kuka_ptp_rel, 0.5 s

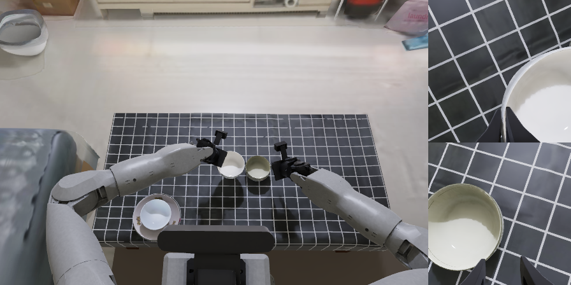R joints -39 -61 70 104 -87 -34 -25, 558 -236 114, 48 25 -84, 34 -94 -8, 29. L joints 62 34 -90 -91 113 39 -42, 590 2 114, 26 -24 -94, -42 -90 12, 4. Camera 61 -8 1307, 45 2 -89, 1 -100 -2

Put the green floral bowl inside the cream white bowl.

R: PTP_REL {A1 -0.37, A2 4.32, A3 0.83, A4 -6.22, A5 2.75, A6 0.40, A7 2.53}
R: GRIP(30.2)
L: PTP_REL {A1 3.86, A2 6.04, A3 -1.82, A4 -7.89, A5 4.32, A6 -0.76, A7 -2.60}
L: GRIP(0.0)
